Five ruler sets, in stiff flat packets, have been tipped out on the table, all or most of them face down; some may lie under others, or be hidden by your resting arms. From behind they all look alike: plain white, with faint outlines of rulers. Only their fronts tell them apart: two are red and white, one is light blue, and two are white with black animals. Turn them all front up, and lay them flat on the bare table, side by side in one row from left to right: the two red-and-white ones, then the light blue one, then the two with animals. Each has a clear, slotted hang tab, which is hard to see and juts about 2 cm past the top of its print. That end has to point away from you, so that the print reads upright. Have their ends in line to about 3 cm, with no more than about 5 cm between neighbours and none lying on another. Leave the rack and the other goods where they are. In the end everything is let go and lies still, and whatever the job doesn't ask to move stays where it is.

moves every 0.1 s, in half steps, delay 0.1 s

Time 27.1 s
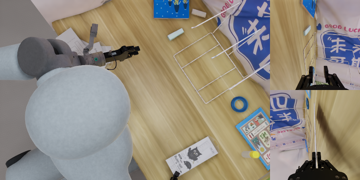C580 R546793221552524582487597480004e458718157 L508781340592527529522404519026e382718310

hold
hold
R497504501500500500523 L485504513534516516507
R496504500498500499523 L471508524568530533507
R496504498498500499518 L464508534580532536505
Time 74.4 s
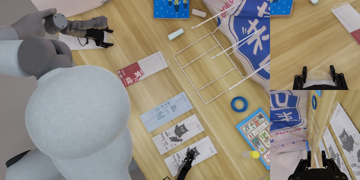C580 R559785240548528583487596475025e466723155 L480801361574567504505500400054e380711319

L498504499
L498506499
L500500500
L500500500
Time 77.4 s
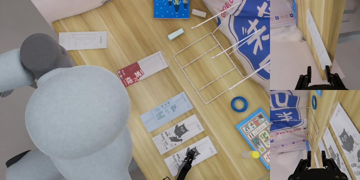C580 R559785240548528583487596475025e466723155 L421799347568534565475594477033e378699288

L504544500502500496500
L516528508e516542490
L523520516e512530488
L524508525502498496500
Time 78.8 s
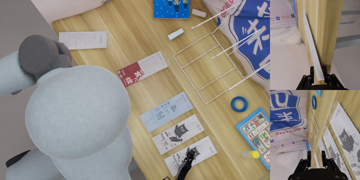C580 R559785240548528583487596475025e466723155 L427801353570525566482597483005e380708287

L533442500499496479500
L561444498483494472500
L580448494468492465500
L596458486453492455497e500478482
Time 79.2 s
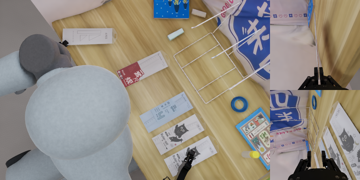C580 R559785240548528583487596475025e466723155 L439790353571519568502596470004e379704285

L599468479440488449497e499484488
L601474475432486447497
L602480469427488445497
L602480469428486443497
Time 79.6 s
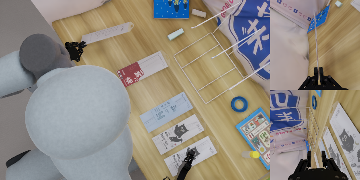C580 R559785240548528583487596475025e466723155 L461785348572525564544554429004e378702287

L603480470428486443497
L599484465424490446497
L591488459425494448497
L577494451421498453497
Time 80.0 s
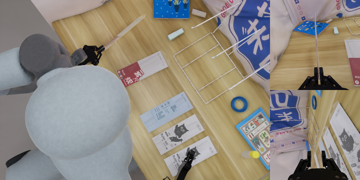C580 R559785240548528583487596475025e466723155 L477784343576531557561496421004e377704296

L566500445419502456497
L558504439419506456497
L556506438419508456497e513524597
L553510441418508458497e517532575
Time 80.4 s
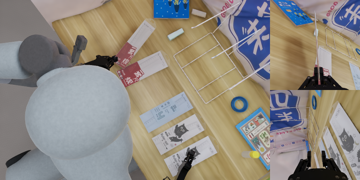C580 R559785240548528583487596475025e466723155 L489785331588533535548432445004e378708311

L553510441418508458497
L552508443420506459497
L551510445420504459497
L530506470453502477497
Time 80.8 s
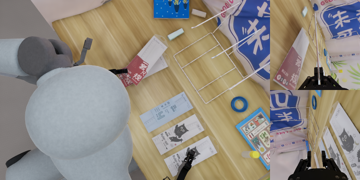C580 R559785240548528583487596475025e466723155 L500787318597519514519402498004e381715318

L510504494489500495497
L502500501
hold
L510496456502526505497
L519490414501550512497
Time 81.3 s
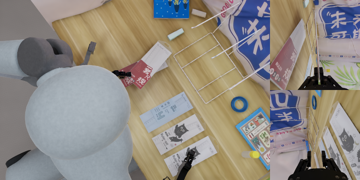C580 R559785240548528583487596475025e466723155 L502788314598519506519402501004e384719320

L521500419502546510497
L517514437501536507497
L510530465500522504497
L505536485502512501497
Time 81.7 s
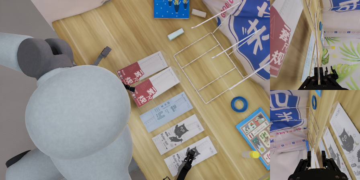C580 R559785240548528583487596475025e466723155 L505791300594525479525403495004e386720328

L503524495e504516487
L503506499e500506487
hold
hold
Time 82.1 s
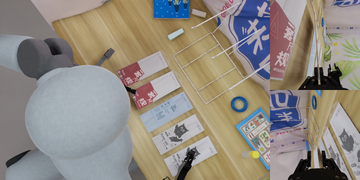C580 R559785240548528583487596475025e466723155 L505793299594525478525403494004e387722327

hold
hold
L498504499500498504523
L498506499501498507523
L498510499503498512518
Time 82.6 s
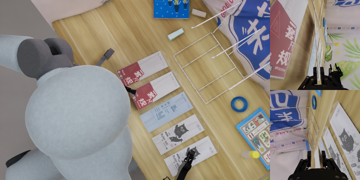C580 R559785240548528583487596475025e466723155 L505794299594528478527404494023e387721327

L496516500506498520500
L495518502507500528500
L495520502507500532500
L492516503506500529500
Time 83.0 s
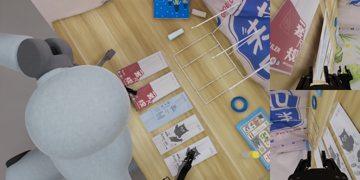C580 R559785240548528583487596475025e466723155 L504799299586547481546412489026e386719328

L488514503506500525500
L480508506504500515500
L472502507502500510500
L464492509
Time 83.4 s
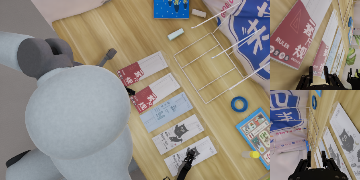C580 R559785240548528583487596475025e466723155 L500801300579559482557419487026e385715329

L463478511500498500500e481454507
L459468525502488492500e474444494
L457462539502478487500
L451464561500464478500
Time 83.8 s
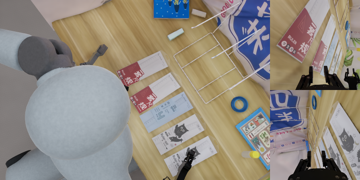C580 R559785240548528583487596475025e466723155 L493793306584554489553416491026e381707327

L448466581501450470500
L440478593502442468500
L440478598501440465500
L463492558501464480500
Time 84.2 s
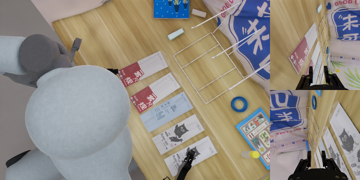C580 R559785240548528583487596475025e466723155 L482786325592529527527404508026e376702316

L488504516499490497500
hold
hold
hold
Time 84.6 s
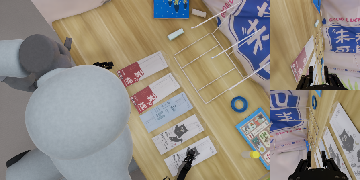C580 R559785240548528583487596475025e466723155 L481786326591528529527404508026e376703312

hold
hold
hold
hold
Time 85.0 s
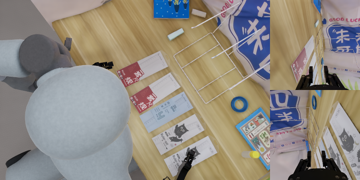C580 R559785240548528583487596475025e466723155 L481786327591528529527404509026e376703312

hold
hold
hold
hold
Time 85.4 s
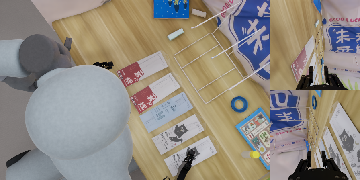C580 R559785240548528583487596475025e466723155 L481786327591528529527404509026e376703312

hold
hold
hold
hold
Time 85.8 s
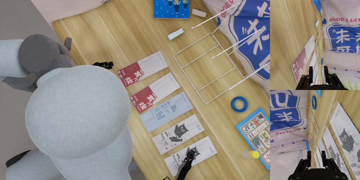C580 R559785240548528583487596475025e466723155 L481786327591528529527404509026e376703312

done
